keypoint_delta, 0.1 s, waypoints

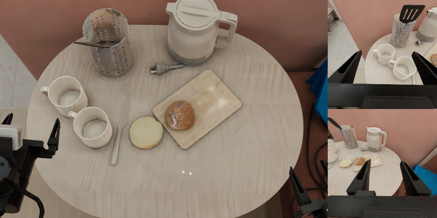R 286 715 130, -25 15 96, 96 -5 26, 57. L -283 761 248, 8 28 96, 100 1 -9, 101. Camera 1004, 0 94 34, 100 0 0

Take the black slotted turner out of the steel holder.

R489493521493505493482505499 L526498546505497498505495502
